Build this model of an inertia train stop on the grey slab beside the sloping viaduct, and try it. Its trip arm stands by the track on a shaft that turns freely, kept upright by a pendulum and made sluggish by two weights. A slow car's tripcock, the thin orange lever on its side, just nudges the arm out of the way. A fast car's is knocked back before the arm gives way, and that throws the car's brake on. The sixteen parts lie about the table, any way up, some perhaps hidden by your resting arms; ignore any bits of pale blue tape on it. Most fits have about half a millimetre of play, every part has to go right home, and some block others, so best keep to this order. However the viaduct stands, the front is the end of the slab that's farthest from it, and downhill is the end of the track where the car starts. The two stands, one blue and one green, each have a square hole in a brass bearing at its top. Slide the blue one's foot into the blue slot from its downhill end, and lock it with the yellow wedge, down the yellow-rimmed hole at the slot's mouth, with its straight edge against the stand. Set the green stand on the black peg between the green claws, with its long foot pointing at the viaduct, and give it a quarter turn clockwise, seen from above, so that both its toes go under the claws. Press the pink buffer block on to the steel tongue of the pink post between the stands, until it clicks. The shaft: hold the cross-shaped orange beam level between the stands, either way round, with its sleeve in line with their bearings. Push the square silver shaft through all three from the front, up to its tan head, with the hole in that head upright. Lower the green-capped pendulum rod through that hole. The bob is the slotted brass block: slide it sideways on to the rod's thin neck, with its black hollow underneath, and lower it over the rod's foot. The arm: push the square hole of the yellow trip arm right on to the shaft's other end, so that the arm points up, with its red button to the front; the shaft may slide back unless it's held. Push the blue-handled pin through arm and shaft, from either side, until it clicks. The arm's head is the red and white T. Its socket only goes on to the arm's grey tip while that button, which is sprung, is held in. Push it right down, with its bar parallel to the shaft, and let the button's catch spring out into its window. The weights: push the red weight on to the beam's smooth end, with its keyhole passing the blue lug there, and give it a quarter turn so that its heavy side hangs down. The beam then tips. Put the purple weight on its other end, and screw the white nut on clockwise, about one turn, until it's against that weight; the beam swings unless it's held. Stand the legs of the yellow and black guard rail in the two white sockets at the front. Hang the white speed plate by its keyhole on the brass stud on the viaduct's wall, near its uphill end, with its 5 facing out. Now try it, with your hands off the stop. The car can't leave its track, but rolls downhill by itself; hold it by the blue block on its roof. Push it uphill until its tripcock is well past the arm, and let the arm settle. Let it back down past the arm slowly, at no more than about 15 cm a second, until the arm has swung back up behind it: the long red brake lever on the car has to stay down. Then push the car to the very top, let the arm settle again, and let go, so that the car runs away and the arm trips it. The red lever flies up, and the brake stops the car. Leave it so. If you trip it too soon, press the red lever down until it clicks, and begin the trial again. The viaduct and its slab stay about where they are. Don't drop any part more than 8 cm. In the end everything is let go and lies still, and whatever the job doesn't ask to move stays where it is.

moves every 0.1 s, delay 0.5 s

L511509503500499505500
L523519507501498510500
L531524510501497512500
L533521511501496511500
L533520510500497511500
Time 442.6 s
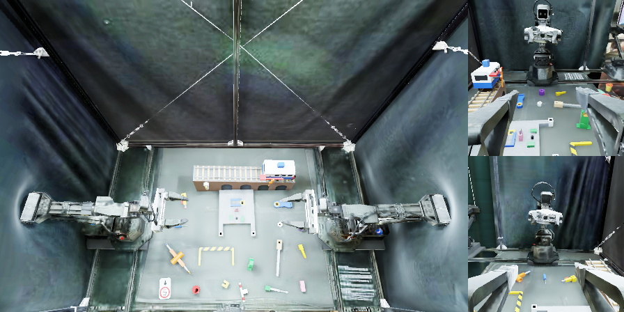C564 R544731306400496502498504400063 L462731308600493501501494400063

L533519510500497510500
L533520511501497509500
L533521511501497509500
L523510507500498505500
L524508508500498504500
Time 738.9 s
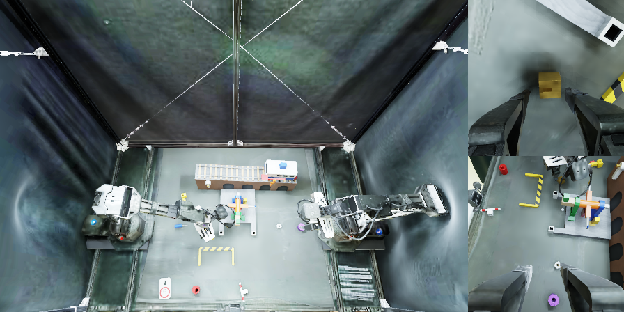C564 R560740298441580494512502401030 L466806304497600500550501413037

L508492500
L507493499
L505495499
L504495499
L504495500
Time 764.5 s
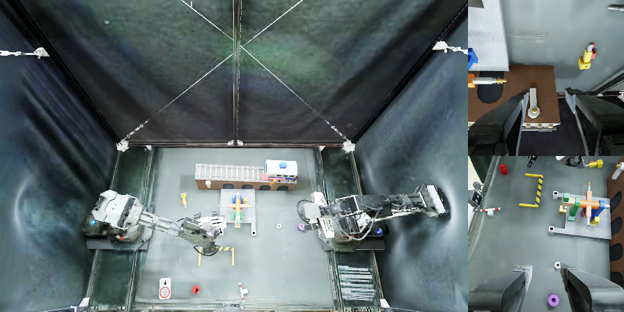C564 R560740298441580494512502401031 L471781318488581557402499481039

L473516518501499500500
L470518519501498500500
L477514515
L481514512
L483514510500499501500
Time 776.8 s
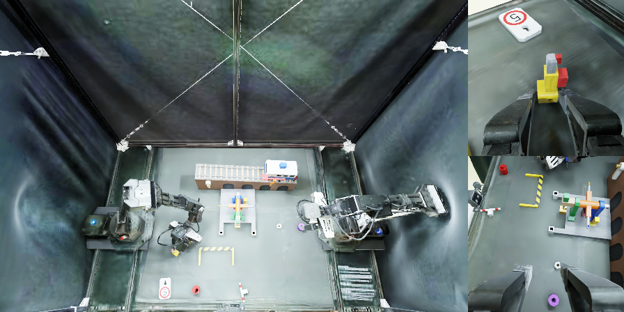C564 R560740298441580494512502401031 L439806277457549424413499549021

L500500499499500500515
L500500499499500500511
hold
hold
hold
hold
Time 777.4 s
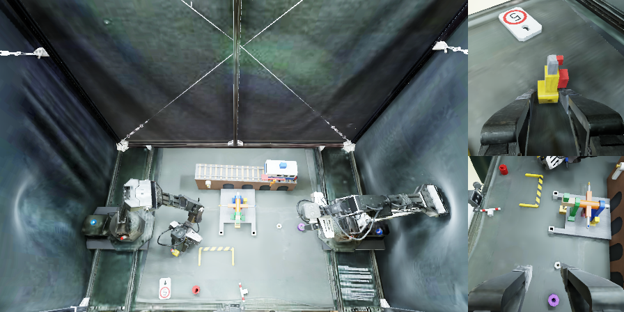C564 R560740298441580494512502401031 L439806277457549424413499549029

L503496506
L505493510
L508493512
L510493511
L510494510
L509494509
L509494509
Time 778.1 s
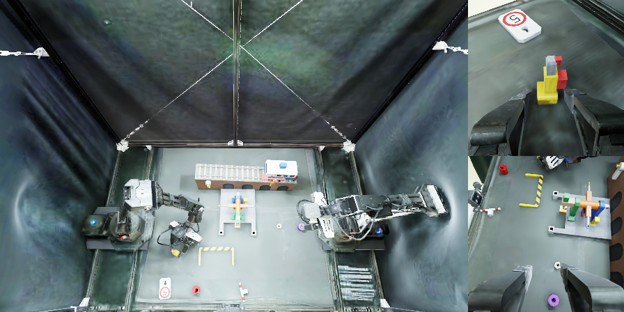C564 R560740298441580494512502401031 L438806278456548424413499549035

L509494509
L509493509
L508495507
L507496505502500498500
L506497503
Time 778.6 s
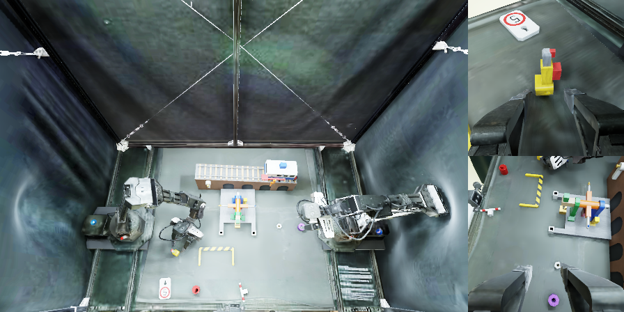C564 R560740298441580494512502401031 L440804281456547423413499549035

L507497503
L506497502
L506497502
L506497502
L506498502
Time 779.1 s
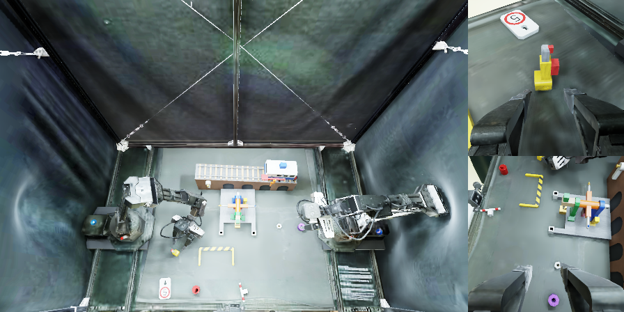C564 R560740298441580494512502401031 L441803283456547423413498549035

L506497502
L505497502
L505497502
L505498502
L505498502
L505498502
L505498502
L505492505507499501500
L505487509513498504500
L501485507518498506500
L497487503519498507500
L495489500520497506500
L494491499520496505500
L492492499520495504500
L491493498520494504500
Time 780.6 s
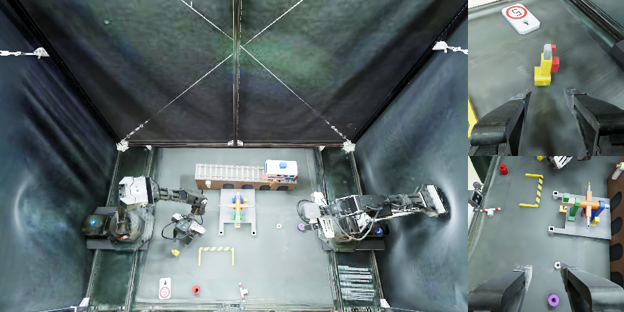C564 R560740298441580494512502401031 L442800286456553427412489546035

L491493498520493503500
L491494498519492502500
L492494498519491501500
L492495499519490500500
L493495498518490499505
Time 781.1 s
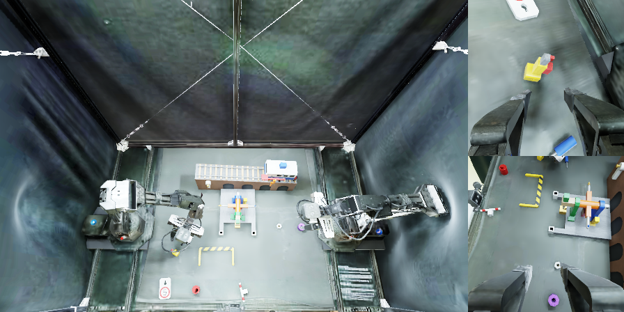C564 R560740298441580494512502401031 L440796287455568443411467531035

L493496498517489498505
L494497498516488497500
L494497498516487496500
L495497498515486495500
L496498498514486494500
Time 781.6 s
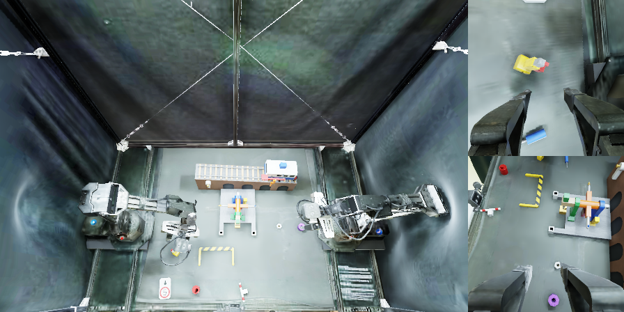C564 R560740298441580494512502401031 L437792287460582459409458504036

L497498497512486493500
L498499497511485492500
L498499496510484491500
L499500496509484491500
L501501495507484490500
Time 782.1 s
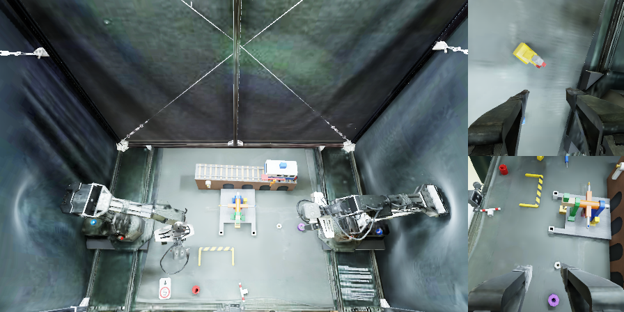C564 R560740298441580494512502401031 L435790286472592473411465473039

L502502495506483489500
L503502494504483489500
L503503493502483489500
L504506492500483489500
L506508490499483488500
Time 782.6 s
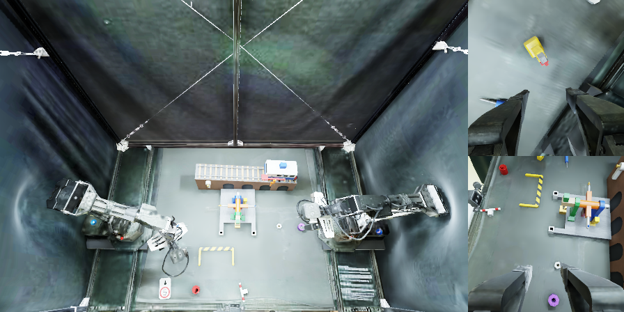C564 R560740298441580494512502401031 L434788286489598484419482444039

L506512491499488491500
L505513492499493494500
L504513495499496496500
L504512496499497497500
L503512496500498498500
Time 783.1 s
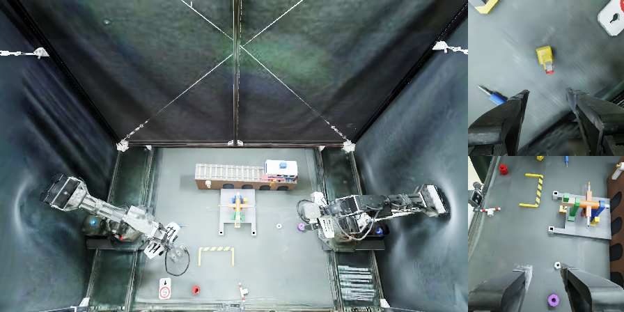C564 R560740298441580494512502401031 L435789283509599488438496421039

L503512495500498498500
L503511495500498498500
L503511496500499498500
L502508497
L501505498
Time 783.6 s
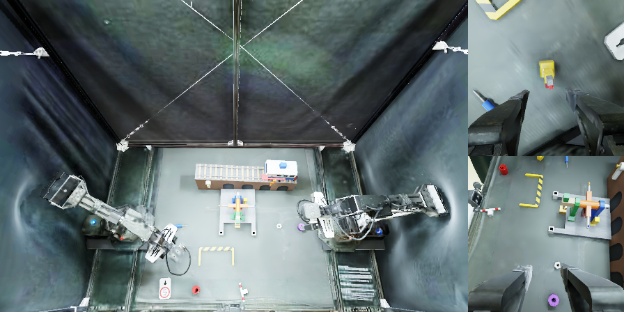C564 R560740298441580494512502401031 L437793281520597487448499414039

L501504498
L500504499
L500504499
L500504499
L500504499
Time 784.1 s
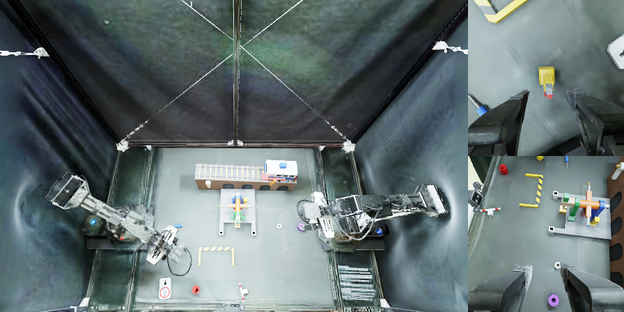C564 R560740298441580494512502401031 L438795280523596487451500413039

L500504499
L501503499
L501503499
L500503499
L500502499
L500502499
L500502499
L501502498
L500502499
L500502499
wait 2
L502510498
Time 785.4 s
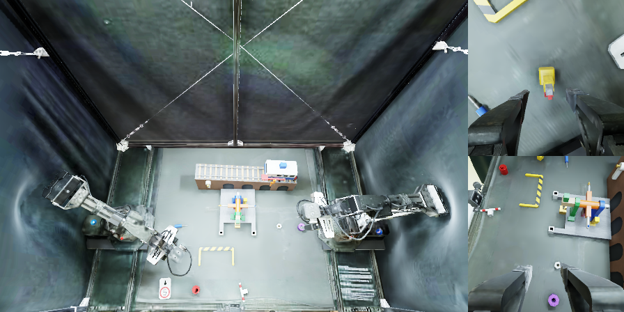C564 R560740298441580494512502401031 L438796280523596487451500413039

L503518497
L504518497
L503515497
L503513497
L503511498
L502510499
L501508499
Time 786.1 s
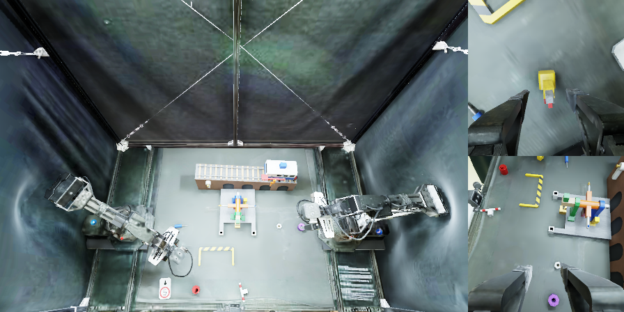C564 R560740298441580494512502401031 L438800279522597487450500413039

L501508499
L502508499500499500500
L502508499
L501505499
L500502499
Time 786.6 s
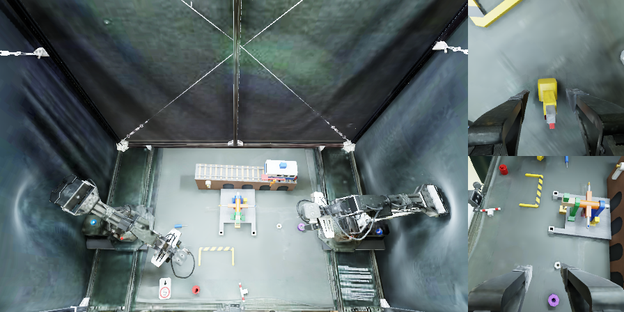C564 R560740298441580494512502401031 L439804278522597487450500413039

hold
hold
L500501500500500500470
L500501500500500500470
L500501500500500500482
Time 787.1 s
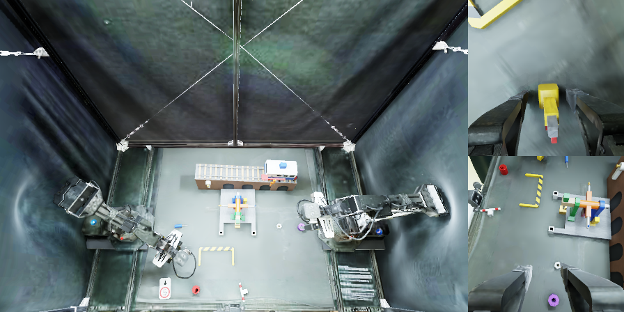C564 R560740298441580494512502401031 L440807278523597487451500413039

L500501500500500500489
L499501500500500500489
L500500500500500500489
hold
hold
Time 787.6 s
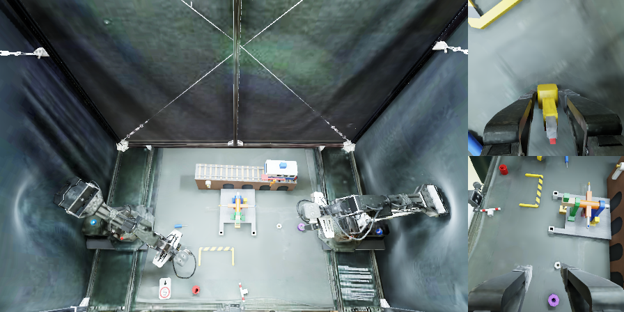C564 R560740298441580494512502401031 L440807278523597487451500413021

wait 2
L502487500
L505472500500498500490
L516462500500494500490
L525460502499490500490
L529461505499487500490
L531462510499484500490
L532462512500483500490
L528467513500485500490
L528469514500484501490
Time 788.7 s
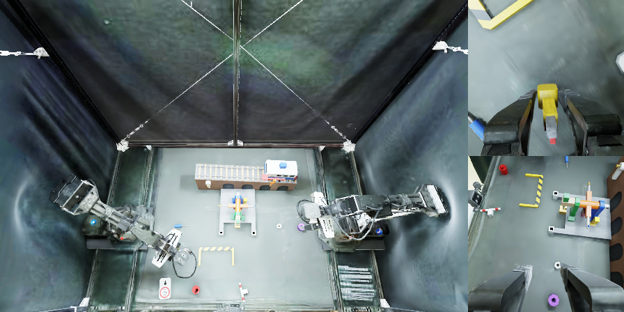C564 R560740298441580494512502401031 L441800278521597489454500411021

L530469517500482501490
L525473515500485500490
L525473517500484500490
L527472520500482500490
L523477517500485499490
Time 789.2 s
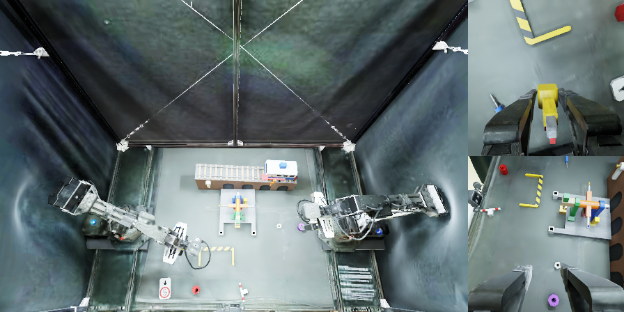C564 R560739298441580494512502401031 L452786283520598494475499403021

L524477519501484500490
L527475522501481500490
L522479518501486499490
R493505502505495495500 L521481521501485499490
R485508503509490491500 L524479523501482499490
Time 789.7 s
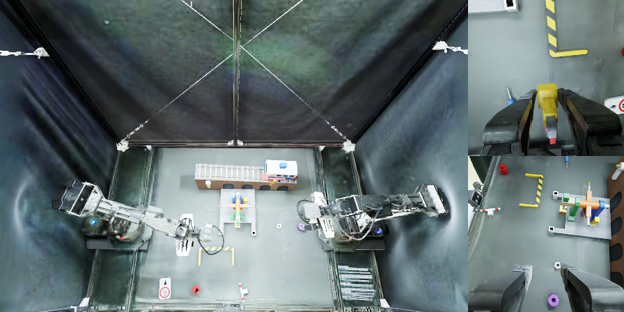C564 R560739298441580494512502401031 L460777290517598499500499400021

R479509504512487488500 L528477529501478499490
R478507505512487488500 L528478532501477499490
R477506505512486489500 L528480532502477499490
R477505505511486489500 L528481533502477499490
R477505505511485489500 L527484533502477498490
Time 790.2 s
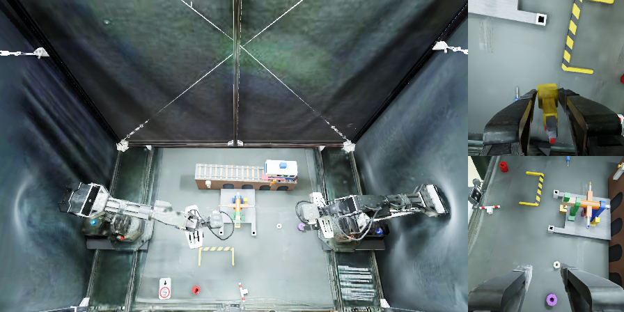C564 R559741298443582495516505401031 L468770297514599504523501403021

R476505505511485490500 L526486535502477498490
R475505504510484490500 L526489535502477498490
R475505503510484490500 L526491536503477498490
R475506503509483490505 L525493536503477497490
R474506503509483490505 L524496537503477497490
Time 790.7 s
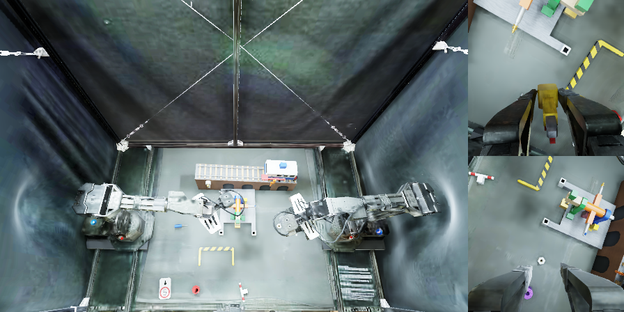C564 R549745299460592500540517410031 L478765309510599510555503417021

R474506503508482491500 L524499538503477496490
R473507503508482491500 L525502539504477496490
R474508503508482492500 L524506538504478496490
R475508503507483492500 L523508538504478496490
R482504502505488495500 L516504529503485496490
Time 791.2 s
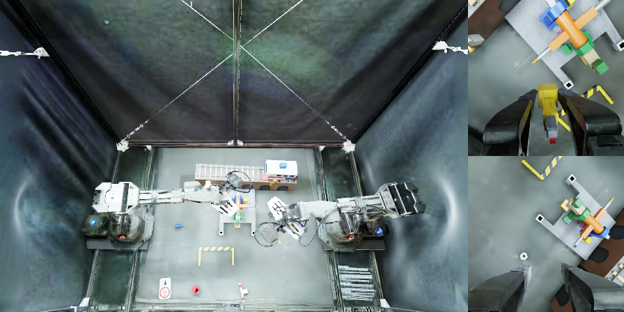C564 R537748301475597507564522427034 L488765322505599516580506441021

R484505502504489495500 L515506527503486496490
R482506501504487495500 L517510528504484496490
R483506502504488496500 L516510528504485496490
R483506502504488496506 L515515524504487495490
R483507502504488496506 L514520520503488495490
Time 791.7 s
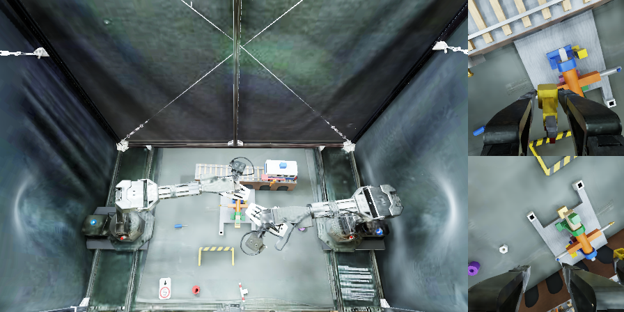C564 R525754302486598514584519450035 L497772336500598521595506470021

R483509502504488495500 L515524517503489495490
R479515503504485495500 L510512514503493496490
R478518503504484495500 L505504510502497498490
R483513503504488497500 L502500504
R489511503503491498500 L501498502
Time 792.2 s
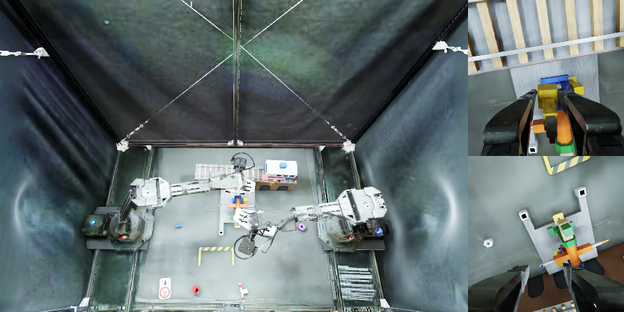C564 R517759303492598518594514467039 L503782344497597524599505491021

R491509503502493499500 L502492502
R493509502501494500500 L502490503
R495506502501495500500 L502489503501499497490
R496504502500496500500 L502489503501499497490
R498504503501497500500 L502489504
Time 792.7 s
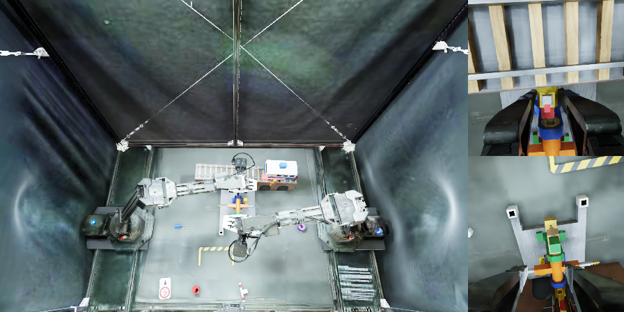C564 R509769304497597523599506488041 L505789347497597526600504498021

R499502503501498500500 L502489503
R499501503500498500500 L501489503
R499502503500497500500 L501489503
R500501504 L501489503
R501499504 L501489503
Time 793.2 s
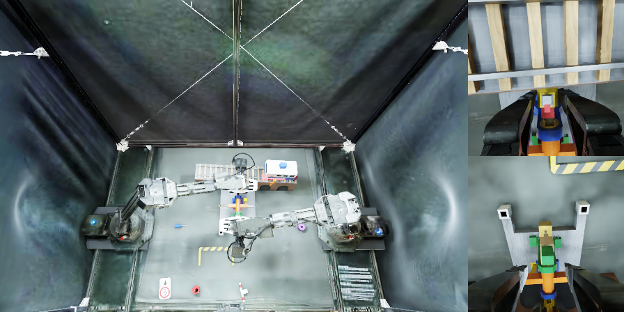C564 R506775305497597524600504496041 L505790347497597526600503498021

R502497503 L501489503
R503496504 L501489503
R503495504 L500489502
R503495504 L500489502
R504495504 L501490503
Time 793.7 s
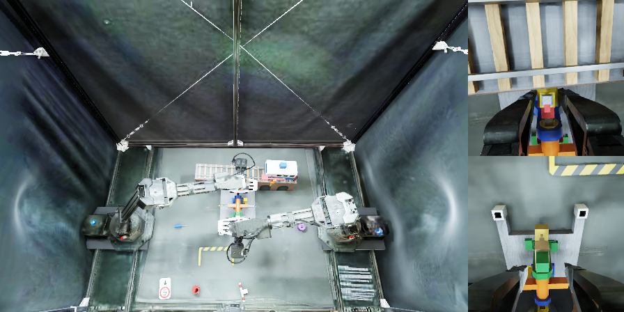C564 R504778305496597525600504499041 L505790347497597526600503498021

R503495504 L501490503
R503494504 L501490503
R503494504 L501490503
R504495504 L501490503
R503494504 L501490503
R503494504 L501490503
R503494504 L501491502
R503494504 L500492502
R503494504 L501492502
R502494503 L501492503
R503494503 L501492502
R503494503 L501492502
R503494503 L501492502
R503495503 L501492502
R502494503 L501492502
R502494502 L500493502
R502494502 L501495502
R502494502 L500497502
R502494502
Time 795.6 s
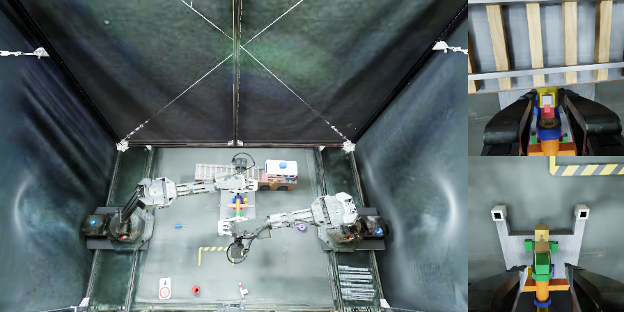C564 R504778305497597525600504500041 L506789347498597526600503498021

R501494502
R501494502
R501494502
R501494502
R501494502
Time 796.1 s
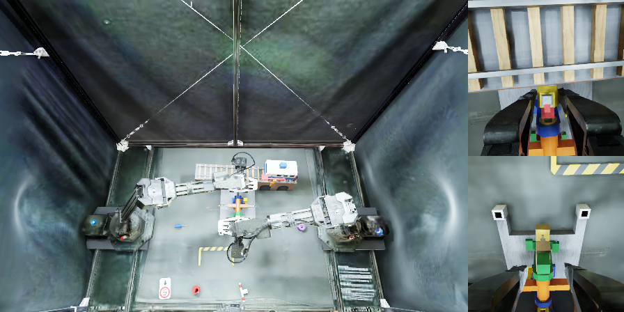C564 R504778305497597525600503500041 L506787347499596526600501498021

R501494501
R501495501
R501497500
hold
hold
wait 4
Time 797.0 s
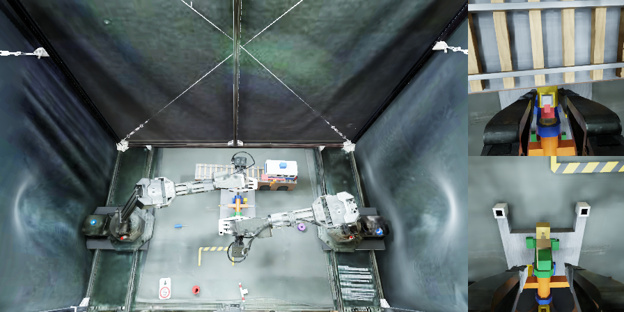C564 R505777305496597525600504499041 L506787347499596527600501499021

hold
R500511502501499498500
R500519503501500496500
R500522504500500496500
R500524504500500496500
R500523504
R501522502
R500520502
R500517502
R501516503
R501517503
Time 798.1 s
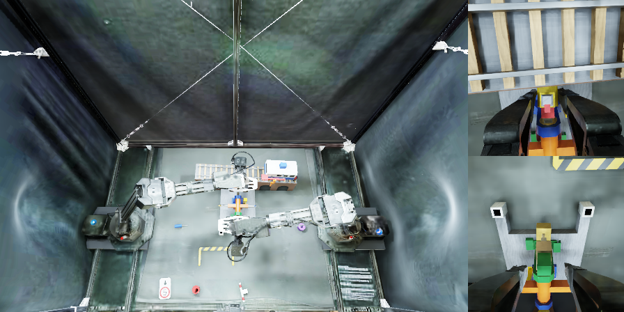C564 R505781307498597525600502500041 L506787347499596527600501499021

R501517502
R501516502
R501512501
R501510501
R501510500
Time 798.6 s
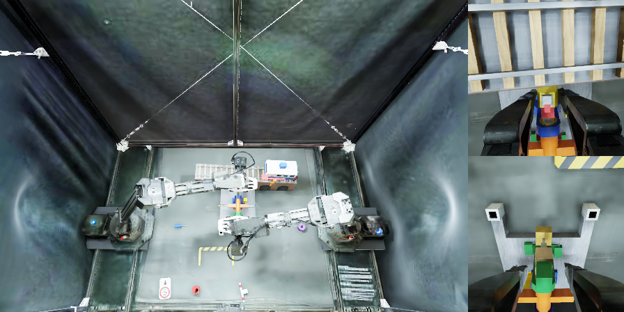C564 R505785308499597525600501500041 L506787347499596527600501499021

R501510500
R501510500
R501506500
R500503500
R500502500
hold
